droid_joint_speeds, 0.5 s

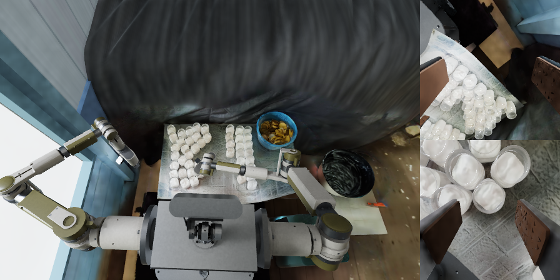R joints -42 94 -71 -136 -71 -149, 397 43 140, 11 14 -98, 76 -65 -1, 54. L joints 14 25 -108 100 -81 -4, 369 410 319, -2 1 -100, 64 77 0, 84. Camera -33 0 1461, 43 0 -90, 3 -100 2

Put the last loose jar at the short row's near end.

[-0.12, 0.14, 0.36, -0.08, 0.15, -0.12, 0.32, 0.00, 0.00, 0.00, 0.00, 0.00, 0.00, 0.01]
